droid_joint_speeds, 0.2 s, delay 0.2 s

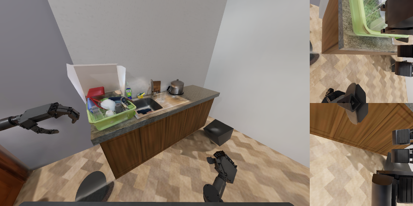R joints -106 91 -131 86 72 94 133, 434 -444 -81, 69 20 -70, -21 98 7, 52, tips -59 -61 140, -72 -121 139, -48 -139 137, -6 -90 64. L joints -138 -5 -49 63 -1 82 94, 437 532 253, 3 -27 -96, 83 -53 18, 67, tips -58 74 135, -70 147 128, -49 175 130, -11 105 32. Torso joints 64. Base. Head 0 28. Camera 49 2 607, 88 0 -47, 0 -100 0

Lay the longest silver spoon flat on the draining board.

[0.23, 0.02, -0.06, 0.02, -0.03, -0.46, -0.06, 0.56, 0.000, 0.000, 0.000, 0.000, 0.000, 0.000, 0.000, 0.000, 0.000, 0.000, 0.000, 0.000, 0.00, 0.00, 0.00, 0.00, 0.00, 0.00, 0.00, 0.47, 0.000, 0.000, 0.000, 0.000, 0.000, 0.000, 0.000, 0.000, 0.000, 0.000, 0.000, 0.000, 0.000, 0.000, 0.000, 0.00, 0.00, 0.00]
